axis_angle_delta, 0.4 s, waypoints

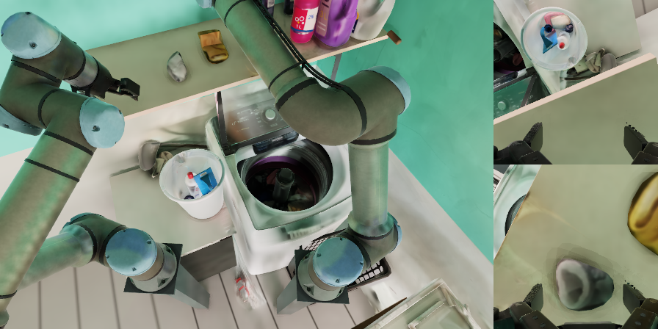R 666 -27 39, 10 -9 -99, 49 87 -3, 88. L 369 331 65, 47 0 -88, 1 100 0, 88. Camera -175 -47 603, 53 3 -85, 5 -100 -1

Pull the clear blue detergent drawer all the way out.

right position: -0.2 0.2 3.6; rotation: 0.22 -0.95 0.24 0.1
